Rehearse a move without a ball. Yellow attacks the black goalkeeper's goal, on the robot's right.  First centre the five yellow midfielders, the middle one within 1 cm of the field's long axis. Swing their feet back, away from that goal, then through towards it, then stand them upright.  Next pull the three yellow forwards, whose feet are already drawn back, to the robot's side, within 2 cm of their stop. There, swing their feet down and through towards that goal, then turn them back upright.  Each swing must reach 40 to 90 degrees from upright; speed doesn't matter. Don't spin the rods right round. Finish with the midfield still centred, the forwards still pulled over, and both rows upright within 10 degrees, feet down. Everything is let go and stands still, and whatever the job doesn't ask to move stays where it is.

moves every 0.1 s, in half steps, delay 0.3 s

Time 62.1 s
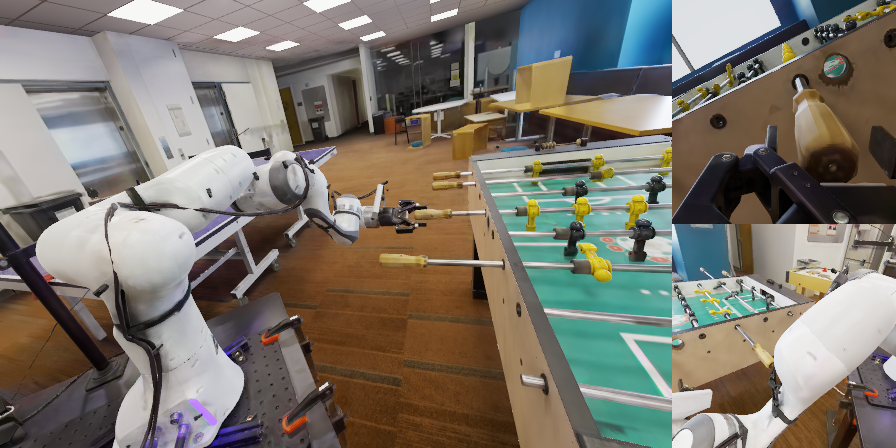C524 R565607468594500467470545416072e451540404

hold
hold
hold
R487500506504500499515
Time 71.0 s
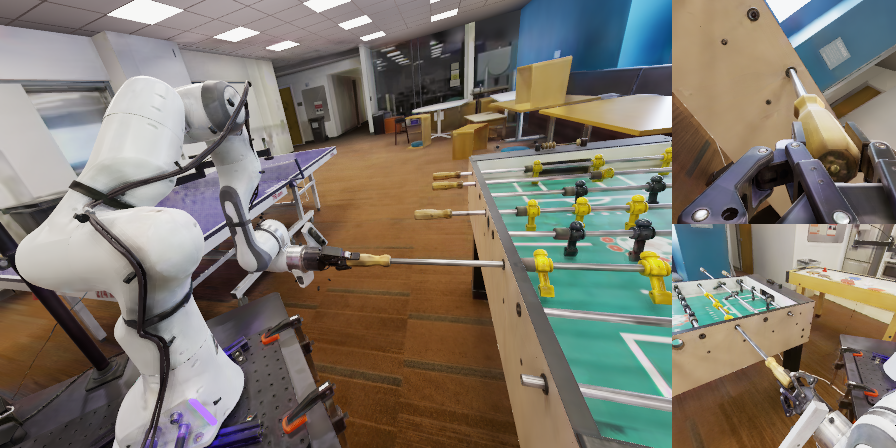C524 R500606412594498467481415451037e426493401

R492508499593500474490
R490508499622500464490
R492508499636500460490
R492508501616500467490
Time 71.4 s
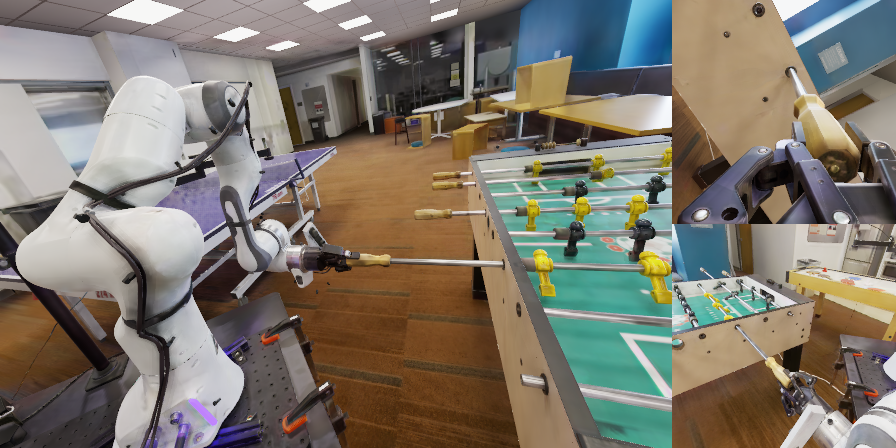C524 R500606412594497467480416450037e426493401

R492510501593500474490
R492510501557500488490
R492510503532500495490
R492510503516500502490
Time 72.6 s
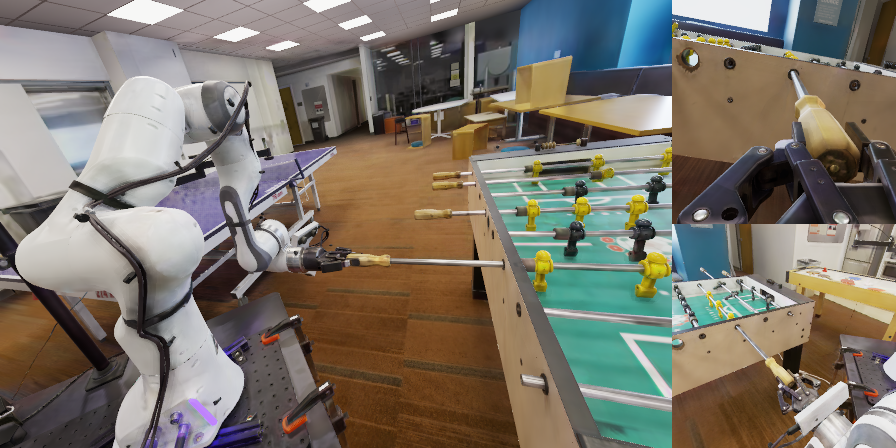C524 R500605412594497467466484407037e426493401

R492510503503500508529
R492510503503500508529
R494504499501500504522
R497498492498502502513
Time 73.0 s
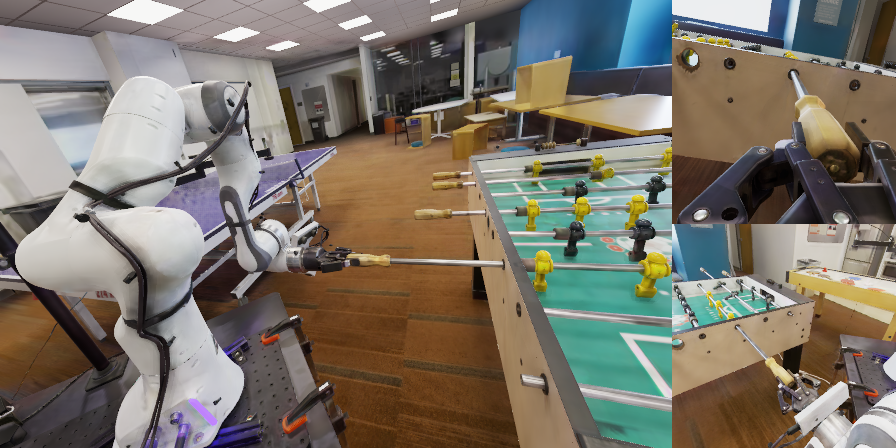C524 R500606413594498467467484407044e426493401

R499496490
R500496488
R501496490
R499496490
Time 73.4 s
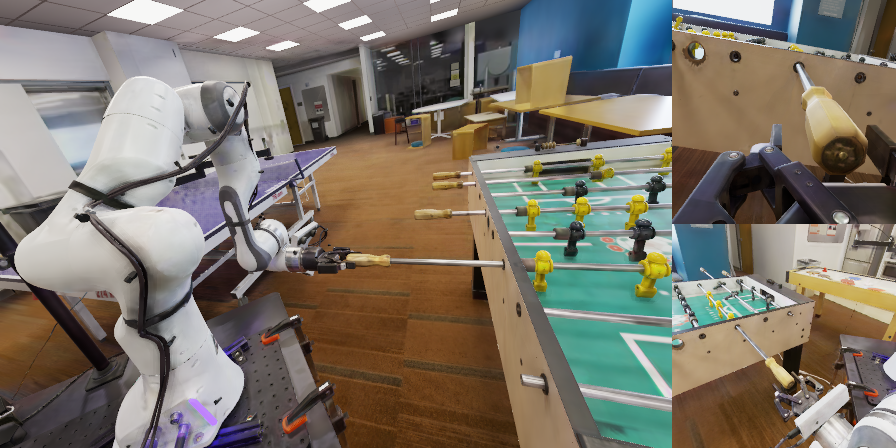C524 R499607414595500468468485407066e426493401

R499496494
R499496496
R500494498
R500496500
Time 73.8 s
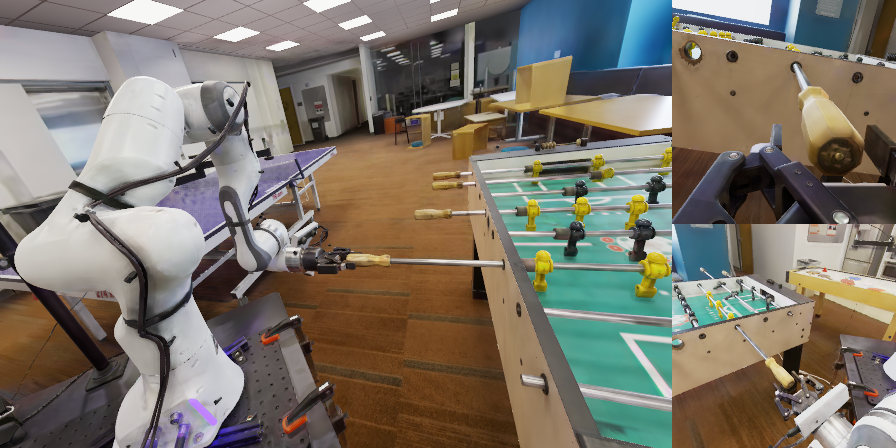C524 R499607413594500467467485407066e426493401

R473490510500500500522
R448486518500500500522
R437484524500498500520
R418452532500498498510
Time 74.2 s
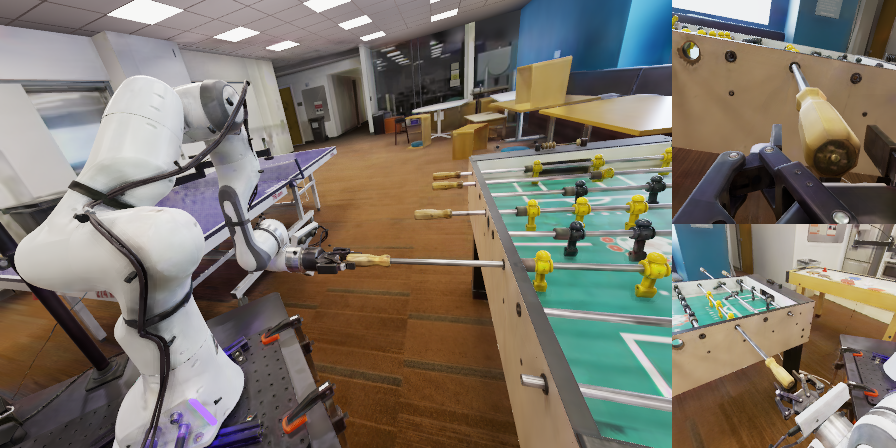C524 R499607412594500466467484407067e425493401

R406420536
R429426527
R456444515
R484468502
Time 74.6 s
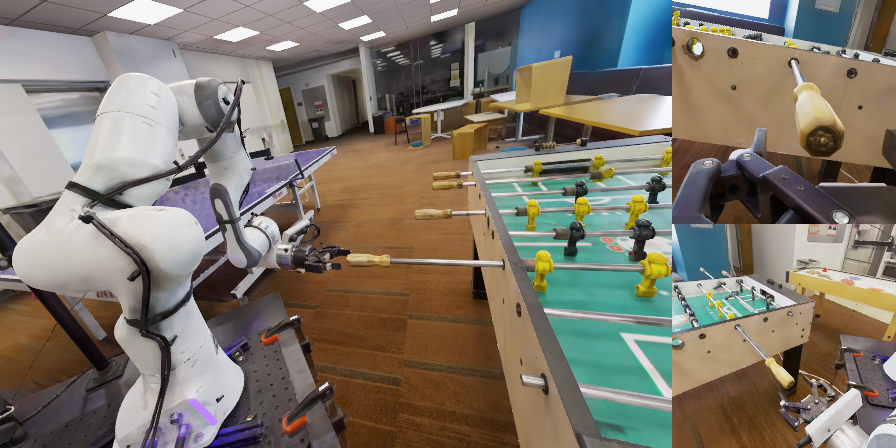C524 R490605416594502466467484407088e422490399

R499484494495500495500
R501492494495500495500
R501492496497500494500
R500494500
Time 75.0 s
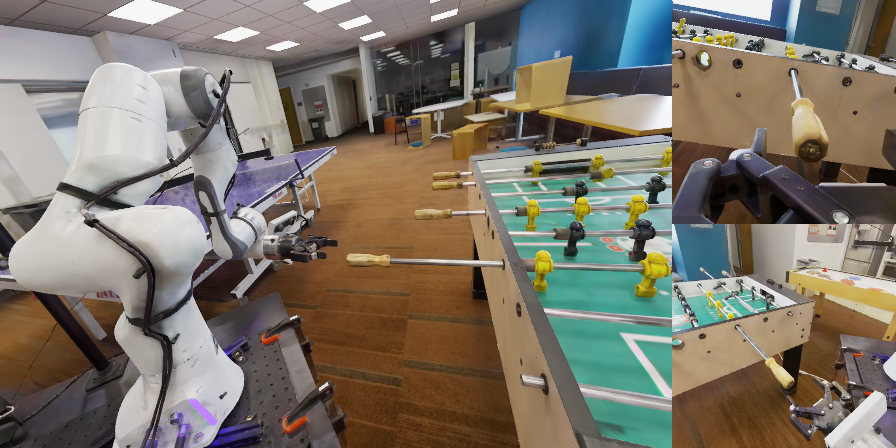C524 R483598419594503467468485407088e418485396

R500498502
hold
R499504504
R501504504
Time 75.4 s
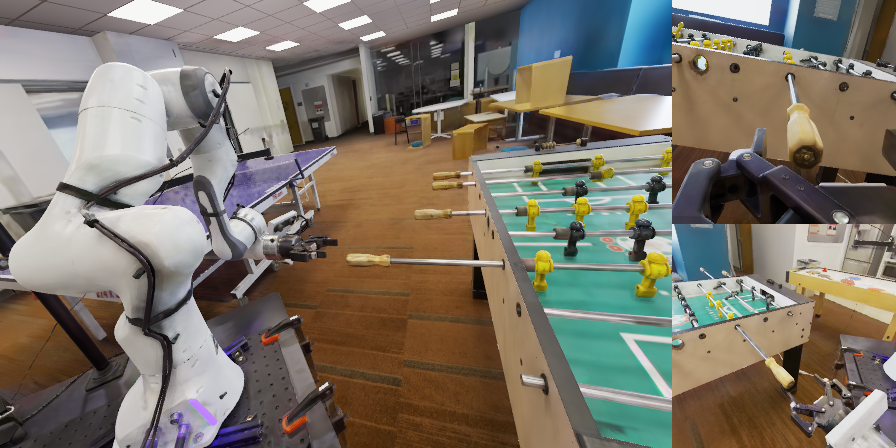C524 R483596418594501466467484407088e418485396

R501506504
R503504504
R503504504
R503502506
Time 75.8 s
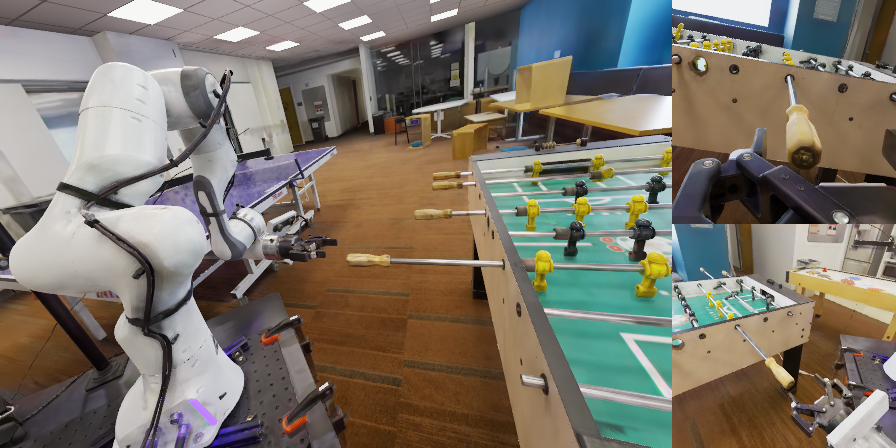C524 R483596418594500466467484407088e418485396

R501502506
hold
hold
hold
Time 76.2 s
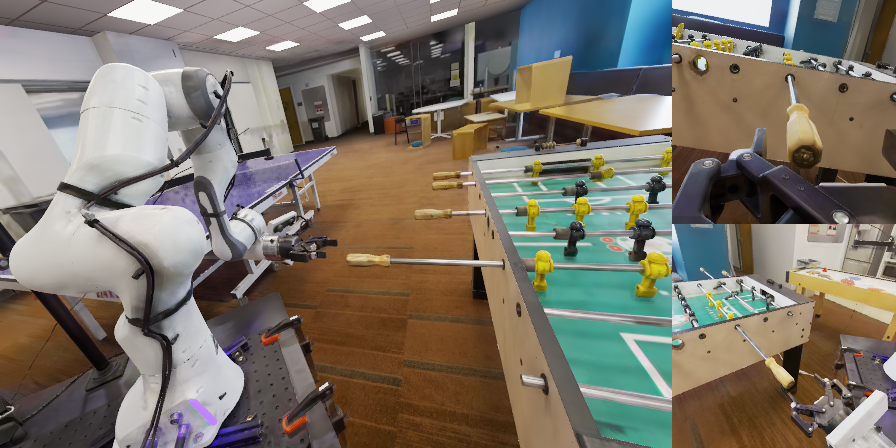C524 R483597418594500467467484407088e418485396

hold
hold
hold
hold
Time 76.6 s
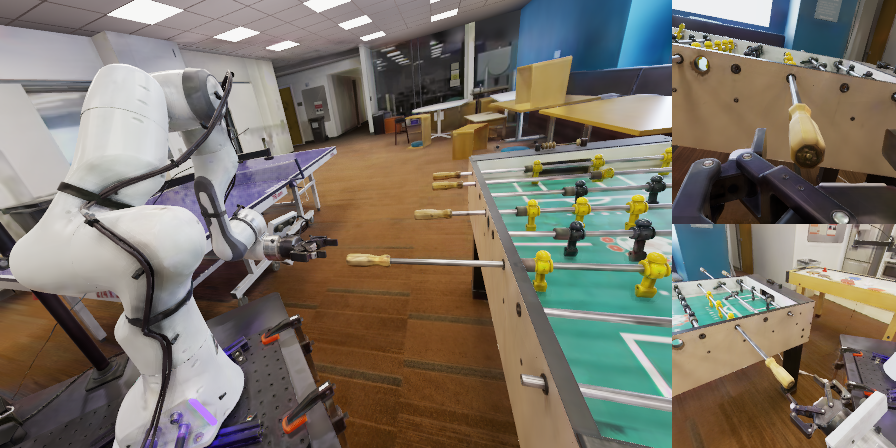C524 R483597418594500467467484407088e419486397

hold
hold
hold
hold
hold
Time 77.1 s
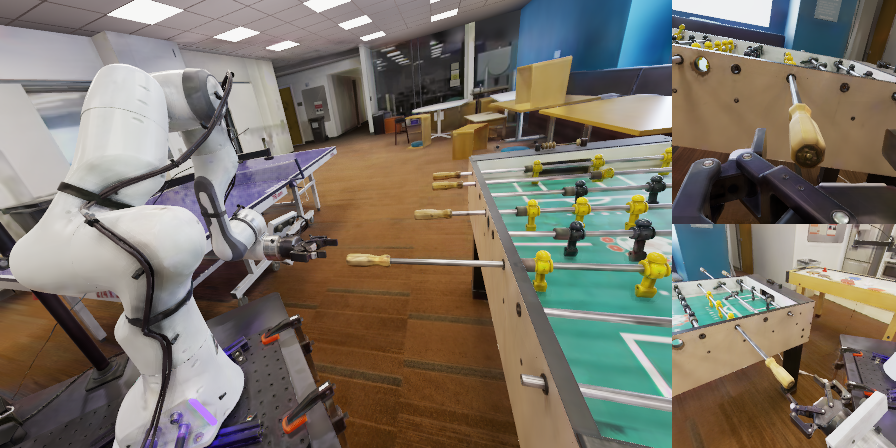C524 R483597418594500467467484407088e419486397

hold
hold
hold
hold
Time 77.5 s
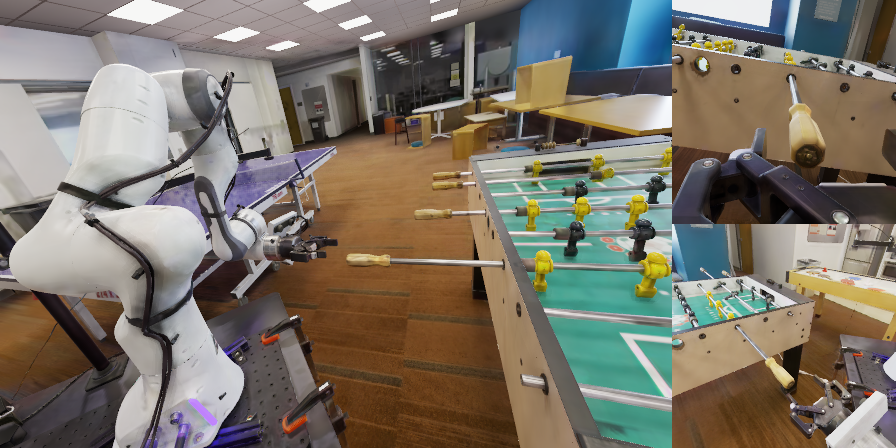C524 R483597418594500467467484407088e419486397

done
